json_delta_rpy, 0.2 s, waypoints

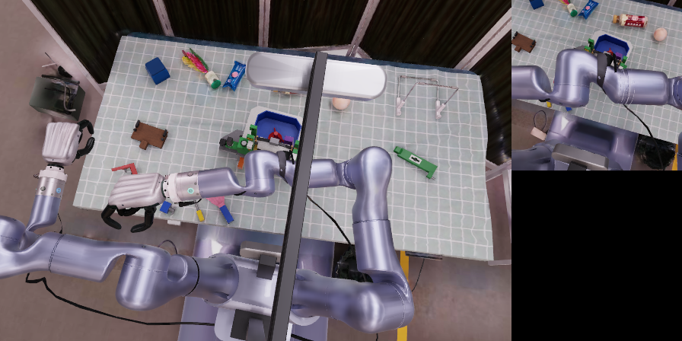R 77 298 428, -89 18 -41, 5 95 31, 20, tips -26 95 108, -47 112 135, -41 79 80, -55 82 68, -71 77 58. L 320 500 283, 50 -42 -76, 85 6 52, 9, tips 7 103 112, 29 109 144, 33 77 94, 46 80 80, 63 78 73. Camera 20 15 1177, 28 4 -96, 14 -99 0

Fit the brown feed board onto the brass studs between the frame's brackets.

{"right": {"position": {"x": 19.8, "y": 13.1, "z": 26.7}, "rotation": {"roll": 13.3, "pitch": -3.3, "yaw": -4.2}, "grip": 0.26, "thumb": {"thumb_x": 0.4, "thumb_y": 0.3, "thumb_z": -1.0}, "index": {"index_x": 0.1, "index_y": -0.6, "index_z": -0.2}, "middle": {"middle_x": 0.1, "middle_y": 0.0, "middle_z": -0.1}}, "left": {"position": {"x": 12.6, "y": -8.3, "z": -36.8}, "rotation": {"roll": 5.7, "pitch": 3.9, "yaw": -0.2}, "grip": 0.46, "thumb": {"thumb_x": 3.7, "thumb_y": -4.9, "thumb_z": 12.5}, "index": {"index_x": 1.0, "index_y": 18.1, "index_z": 6.3}, "little": {"little_x": -0.1, "little_y": 0.0, "little_z": -0.1}}}
